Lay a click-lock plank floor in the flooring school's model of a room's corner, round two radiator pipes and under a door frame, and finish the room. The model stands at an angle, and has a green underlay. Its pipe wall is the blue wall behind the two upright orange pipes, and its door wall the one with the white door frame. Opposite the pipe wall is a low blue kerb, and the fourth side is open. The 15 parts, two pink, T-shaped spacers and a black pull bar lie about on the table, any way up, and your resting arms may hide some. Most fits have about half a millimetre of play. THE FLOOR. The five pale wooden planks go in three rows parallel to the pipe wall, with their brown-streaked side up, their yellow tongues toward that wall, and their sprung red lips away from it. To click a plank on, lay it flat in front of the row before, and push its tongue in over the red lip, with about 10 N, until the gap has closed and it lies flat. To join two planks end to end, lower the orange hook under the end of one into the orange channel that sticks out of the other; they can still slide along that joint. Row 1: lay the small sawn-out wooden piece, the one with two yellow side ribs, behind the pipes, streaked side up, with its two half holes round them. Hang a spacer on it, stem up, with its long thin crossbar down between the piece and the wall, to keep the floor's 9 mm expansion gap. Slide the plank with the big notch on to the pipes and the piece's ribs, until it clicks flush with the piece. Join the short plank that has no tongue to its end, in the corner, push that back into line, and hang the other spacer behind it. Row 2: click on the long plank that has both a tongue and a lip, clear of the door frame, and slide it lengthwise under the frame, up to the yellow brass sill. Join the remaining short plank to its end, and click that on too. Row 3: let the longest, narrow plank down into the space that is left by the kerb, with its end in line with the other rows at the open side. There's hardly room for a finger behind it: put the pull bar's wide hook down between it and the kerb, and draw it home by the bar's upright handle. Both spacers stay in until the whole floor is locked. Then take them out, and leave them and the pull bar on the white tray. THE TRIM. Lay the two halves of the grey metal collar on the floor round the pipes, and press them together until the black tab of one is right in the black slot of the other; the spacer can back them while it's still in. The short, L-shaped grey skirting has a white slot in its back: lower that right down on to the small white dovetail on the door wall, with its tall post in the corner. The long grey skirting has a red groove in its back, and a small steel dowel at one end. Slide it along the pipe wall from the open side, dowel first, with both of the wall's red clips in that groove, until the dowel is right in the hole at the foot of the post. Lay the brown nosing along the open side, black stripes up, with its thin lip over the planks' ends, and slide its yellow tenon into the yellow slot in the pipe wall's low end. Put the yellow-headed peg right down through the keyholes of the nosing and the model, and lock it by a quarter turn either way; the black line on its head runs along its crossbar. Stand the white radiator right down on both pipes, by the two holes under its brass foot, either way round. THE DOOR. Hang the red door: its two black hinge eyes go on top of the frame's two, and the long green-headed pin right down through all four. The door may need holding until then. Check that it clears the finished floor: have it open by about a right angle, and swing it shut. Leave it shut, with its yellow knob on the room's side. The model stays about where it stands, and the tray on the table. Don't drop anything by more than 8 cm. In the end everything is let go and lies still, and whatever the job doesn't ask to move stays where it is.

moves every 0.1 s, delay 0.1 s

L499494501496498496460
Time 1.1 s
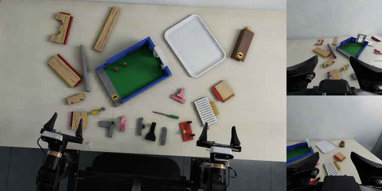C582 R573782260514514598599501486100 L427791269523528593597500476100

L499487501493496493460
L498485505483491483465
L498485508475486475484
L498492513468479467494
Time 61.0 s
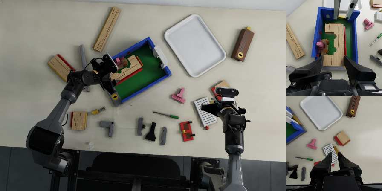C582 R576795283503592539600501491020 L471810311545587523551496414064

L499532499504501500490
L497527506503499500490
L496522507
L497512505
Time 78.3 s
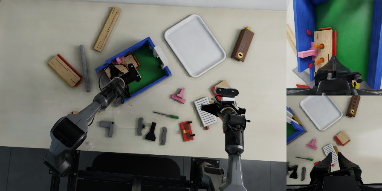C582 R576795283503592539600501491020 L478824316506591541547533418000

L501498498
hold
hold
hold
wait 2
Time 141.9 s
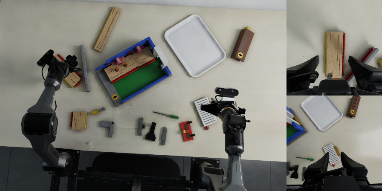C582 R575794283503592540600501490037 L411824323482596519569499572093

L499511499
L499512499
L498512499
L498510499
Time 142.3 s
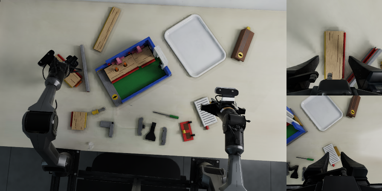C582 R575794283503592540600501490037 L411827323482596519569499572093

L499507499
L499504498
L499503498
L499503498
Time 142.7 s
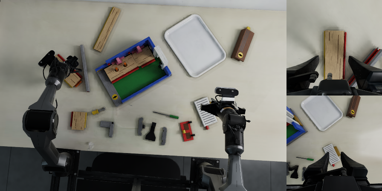C582 R575794283503592540600501490037 L411828323481596519569499572093

L499503498
L499503498
L499503498
L499503498
L499503498
L499503498
L499502499
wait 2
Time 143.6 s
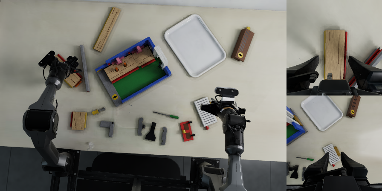C582 R575794283503592540600501490037 L410828323481596519569500572093

L500500500500501500460
L500500500500501500460
L500500500500501500460
L500500500500500500460
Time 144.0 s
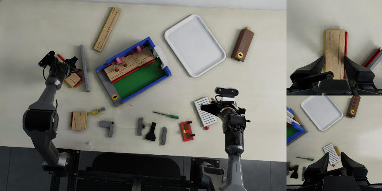C582 R575794283503592540600501490037 L410829323481596519569500572059

L500500500500500500460
L500500500500500500460
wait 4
L500491499
L501482499
L502470502500502500490
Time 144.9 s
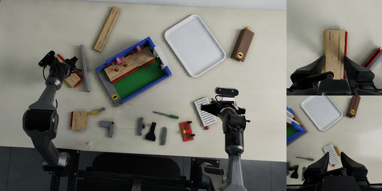C582 R575794283503592540600501490037 L410828323481596519570500572059

L504458507
L518445515502510499490
L531438519503517499490
L551442517501529499490
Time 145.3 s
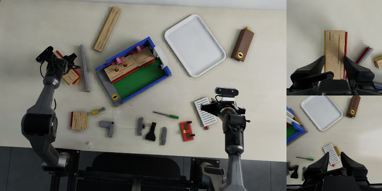C582 R575794283503592540600501490037 L413815326482596520576501565059

L567449513500538499490
L578462506498545498490
L583471501498548498490
L585480495499549498490
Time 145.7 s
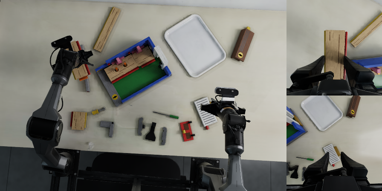C582 R575794283503592540600501490037 L435803330493597524597501524059

L586487491499549499490
L585494486499549499490
L585498483499549499490
L583502479500548498490
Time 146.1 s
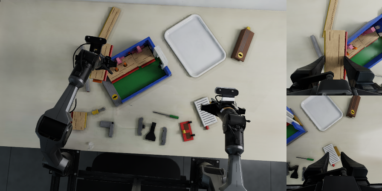C582 R575794283503592540600501490037 L458801327505597522597501475059

L582504475501548498490
L575509473502544497490
L570512474503540496490
L556516481503531496490
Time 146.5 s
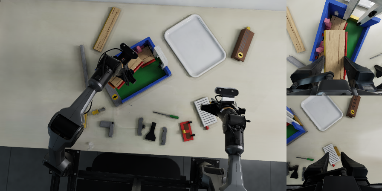C582 R575794283503592540600501490037 L485807317516598514567500425059

L546520488503523496490
L531521498503513496490
L521521505502506496490
L514515506502502496490
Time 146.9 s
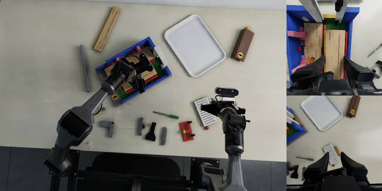C582 R575794283503592540600501490037 L495816314520597512550500414059

L511511505501500497490
L509503502501500497490
L508498500501500497490
L508495500501500497490
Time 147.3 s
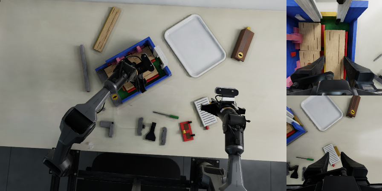C582 R575794283503592540600501490037 L496821316520597512550501413059

L508494499500500497490
L507494499
L507494499
L507494499
L507494499
L507494499
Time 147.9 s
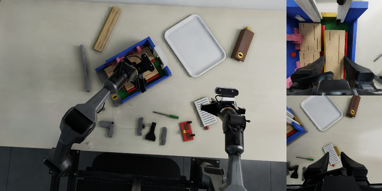C582 R575794283503592540600501490037 L496821316521597512550500413059

L506494499
L505495500
L503496501
L502496501
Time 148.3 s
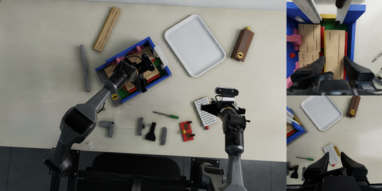C582 R575794283503592540600501490037 L497820316523597512550499414059

L502497501
L502497500
L502497500
L502497500
L502497500
L501497501
L501497501
L501497500
L501498500
hold
L501498500
L501498500
L501498500
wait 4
L499504500
L500508501501499501490
L500512502
L501516503
